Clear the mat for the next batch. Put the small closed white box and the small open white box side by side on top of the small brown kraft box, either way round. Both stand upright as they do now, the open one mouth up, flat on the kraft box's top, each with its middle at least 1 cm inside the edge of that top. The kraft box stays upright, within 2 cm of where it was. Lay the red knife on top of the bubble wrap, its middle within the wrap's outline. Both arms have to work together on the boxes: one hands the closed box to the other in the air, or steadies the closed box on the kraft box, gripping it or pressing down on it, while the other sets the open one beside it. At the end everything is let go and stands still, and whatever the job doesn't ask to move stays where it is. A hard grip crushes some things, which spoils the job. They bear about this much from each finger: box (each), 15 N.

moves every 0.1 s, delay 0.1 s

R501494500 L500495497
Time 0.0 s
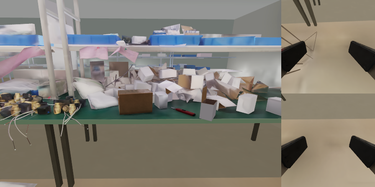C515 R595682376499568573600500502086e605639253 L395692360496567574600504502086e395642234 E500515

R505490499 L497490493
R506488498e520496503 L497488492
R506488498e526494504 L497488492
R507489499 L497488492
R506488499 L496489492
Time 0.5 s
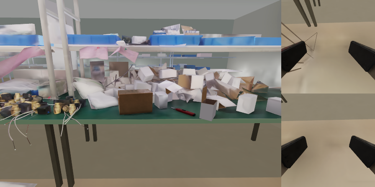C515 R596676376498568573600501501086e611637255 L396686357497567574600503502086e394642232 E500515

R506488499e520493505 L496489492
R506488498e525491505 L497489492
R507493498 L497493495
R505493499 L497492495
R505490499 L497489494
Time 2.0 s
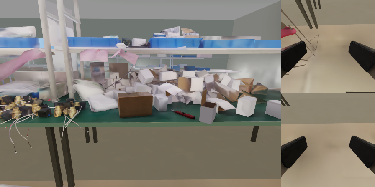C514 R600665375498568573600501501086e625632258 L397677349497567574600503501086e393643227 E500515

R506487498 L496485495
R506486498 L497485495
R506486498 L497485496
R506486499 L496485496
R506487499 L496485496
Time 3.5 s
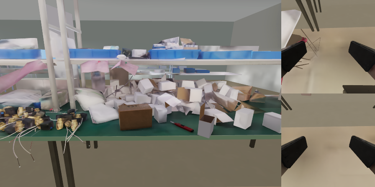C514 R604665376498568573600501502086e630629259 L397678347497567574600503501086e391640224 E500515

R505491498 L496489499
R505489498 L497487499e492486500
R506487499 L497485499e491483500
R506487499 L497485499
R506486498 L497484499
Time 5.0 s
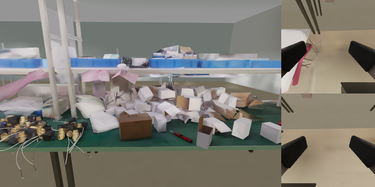C514 R608665379498568573600501502086e634627261 L398677348496567574600503502086e387639226 E500515

R506486499 L496484499
R506487499 L497484499
R504492498 L499490499
R505491498 L499490500
R506489498 L498487500e491485502
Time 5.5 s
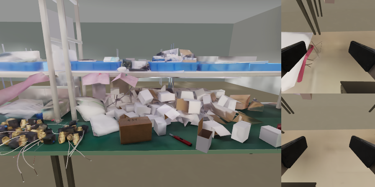C514 R613667376498568573600501501086e637627257 L400678347496567574600504502086e389639225 E500515

R506486498 L499484500e491482501
R506486498 L499484500
R506486499 L499484500
R506487499 L499485500
R506487499 L498485499
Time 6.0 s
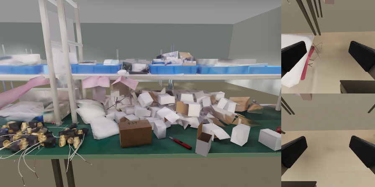C514 R611665377498568573600501501086e635626257 L398676347497567574600504501086e379636228 E500515

R506487498 L498486500
R504492498 L499490500
R504498498e507494501 L498494499e415446549
R504500498e506495500 L496496499500502503500e458467529
R504500499 L497498501
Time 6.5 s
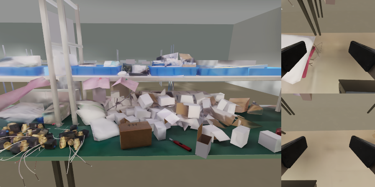C514 R613666375499568573600501501086e637627257 L397677346496567574600504502086e356626238 E500515

R503501499
R503501498
R503501499
hold
hold
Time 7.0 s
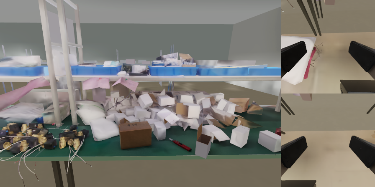C514 R613666375499568573600500501086e637627257 L397677346496567574600504502086e354623239 E500515

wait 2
L496501499499500500500e498497500
L485506495497499500500e491491498
L469512492495497500500e483483495
L454515489494495500500e476474494
L444514488493495500500e472465494
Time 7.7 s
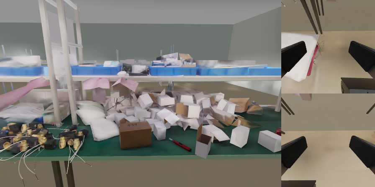C514 R613666375499568573600500501086e637627257 L386681343494572570600503505086e348616238 E500515

L438508489493494500500e470457496
L437497493494493499500e471450501
L441487500496494498500e474445506
L451477509498495496500e479442512
L466467519500496495500e486442519
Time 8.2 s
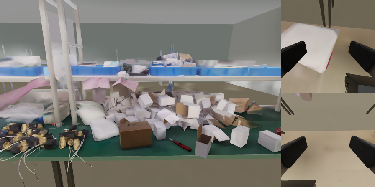C514 R613666375499568573600500501086e637627257 L355678342489578562599500517086e335592239 E500515

L483461528501498494500e492445525
L501459534502500492500e499449529
L518459536503501491500e504455531
L531462536503503490500e508462530
L540469531503504490500e510470529
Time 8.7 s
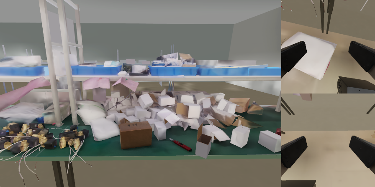C514 R613666375499568573600500501086e637627257 L357657359501576565597484516086e333567252 E500515

L539474526502504491500e510477524
L533481519501504493500e509485518
L521490510501502495500e506492511
L508497503e502496504
L502499500
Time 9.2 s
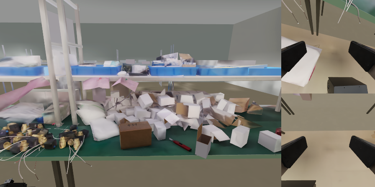C514 R613666375499568573600500501086e637627257 L370648368512573567596473512086e337559261 E500515

hold
hold
hold
L500497503500499501500e502496504
L501490509500499504500e506491510
L505481516500499507500e511486517
